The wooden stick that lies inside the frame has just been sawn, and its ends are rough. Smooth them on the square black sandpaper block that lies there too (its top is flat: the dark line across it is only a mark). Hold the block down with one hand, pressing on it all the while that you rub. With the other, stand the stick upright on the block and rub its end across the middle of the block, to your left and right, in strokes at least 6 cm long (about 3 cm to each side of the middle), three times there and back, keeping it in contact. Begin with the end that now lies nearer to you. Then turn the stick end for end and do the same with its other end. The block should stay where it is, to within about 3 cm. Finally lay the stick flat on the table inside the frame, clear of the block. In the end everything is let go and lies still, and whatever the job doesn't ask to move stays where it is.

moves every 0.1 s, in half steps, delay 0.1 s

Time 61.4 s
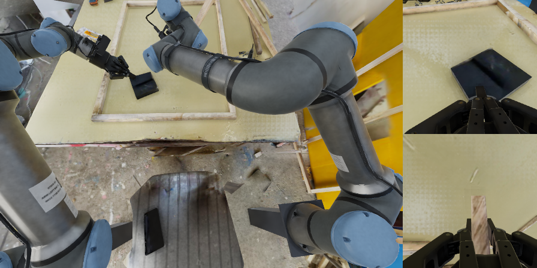C568 R489650438516582555432469566025 L430659383577563488489494401000

R502496501
R501494502
R502496501
R501494502
R502494501
R502494501
R502496501
R501494502
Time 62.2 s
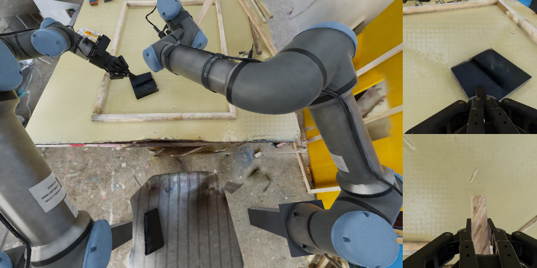C568 R489650438516582555432469566025 L430659383577563488489494401000

R501494502
R493494496502496501490
R473492478503486497490
R442492452503468490490
R413488423504454485490
